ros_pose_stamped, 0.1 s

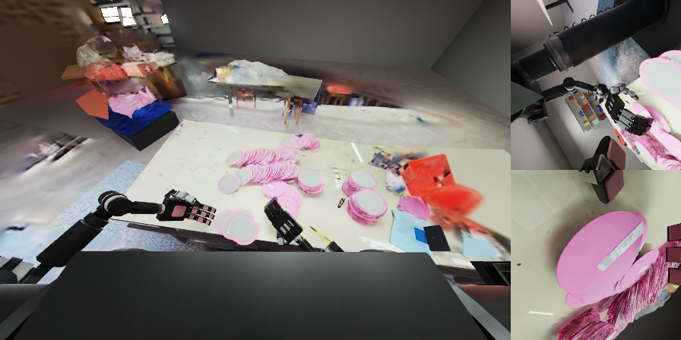R 451 -148 41, 24 74 -63, 97 -11 24, 101, tips -32 88 165, 25 193 213, 21 220 189, 22 239 159. L 425 278 242, 60 -80 6, 41 37 84, 117, tips -31 -93 163, 55 -218 212, 50 -243 185, 46 -260 152. Base. Camera 108 -2 932, 65 0 -76, 0 -100 0
right_pose: {position: {x: 0.4508, y: -0.1485, z: 0.0410}, orientation: {x: -0.638, y: -0.639, z: -0.382, w: 0.196}}
right_gripper: {position: 0.1006}
right_thumb: {thumb_x: -0.0317, thumb_y: 0.0878, thumb_z: 0.1647}
right_index: {index_x: 0.0250, index_y: 0.1930, index_z: 0.2133}
right_middle: {middle_x: 0.0214, middle_y: 0.2196, middle_z: 0.1895}
right_ring: {ring_x: 0.0220, ring_y: 0.2394, ring_z: 0.1594}
left_pose: {position: {x: 0.4248, y: 0.2779, z: 0.2420}, orientation: {x: 0.562, y: 0.392, z: 0.024, w: 0.728}}
left_gripper: {position: 0.1172}
left_thumb: {thumb_x: -0.0314, thumb_y: -0.0929, thumb_z: 0.1627}
left_index: {index_x: 0.0549, index_y: -0.2180, index_z: 0.2116}
left_middle: {middle_x: 0.0502, middle_y: -0.2433, middle_z: 0.1853}
left_ring: {ring_x: 0.0463, ring_y: -0.2603, ring_z: 0.1525}
base: {forward: 0.0000, left: 0.0000, turn_left: 0.000}

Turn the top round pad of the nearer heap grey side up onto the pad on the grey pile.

right_pose: {position: {x: 0.4553, y: -0.1524, z: 0.0311}, orientation: {x: -0.638, y: -0.638, z: -0.383, w: 0.197}}
right_thumb: {thumb_x: -0.0312, thumb_y: 0.0877, thumb_z: 0.1651}
right_index: {index_x: 0.0249, index_y: 0.1929, index_z: 0.2133}
right_middle: {middle_x: 0.0211, middle_y: 0.2195, middle_z: 0.1894}
right_ring: {ring_x: 0.0222, ring_y: 0.2395, ring_z: 0.1595}
left_pose: {position: {x: 0.4247, y: 0.2779, z: 0.2419}, orientation: {x: 0.561, y: 0.393, z: 0.024, w: 0.728}}
left_gripper: {position: 0.1168}
left_thumb: {thumb_x: -0.0312, thumb_y: -0.0929, thumb_z: 0.1629}
left_index: {index_x: 0.0551, index_y: -0.2180, index_z: 0.2116}
left_middle: {middle_x: 0.0499, middle_y: -0.2432, middle_z: 0.1853}
left_ring: {ring_x: 0.0469, ring_y: -0.2604, ring_z: 0.1525}
base: {forward: 0.0000, left: -0.0002, turn_left: 0.000}
